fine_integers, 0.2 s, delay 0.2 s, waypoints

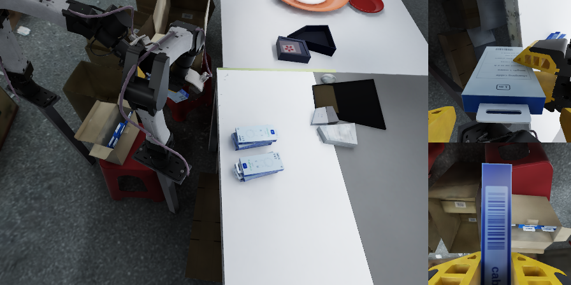R 237 -223 143, -10 29 -95, -95 -30 0, 18. L 213 -139 196, 21 -67 -71, 18 -69 70, 82. Camera -275 -604 865, 46 17 -87, 47 -88 7
23673,-22257,14333,-23685,17357,3760,1838,21260,-13931,19600,23521,3193,1667,8183

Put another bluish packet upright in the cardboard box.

23742,-22310,14337,-23690,17365,3684,1338,21169,-14006,18998,23565,2951,1759,8306
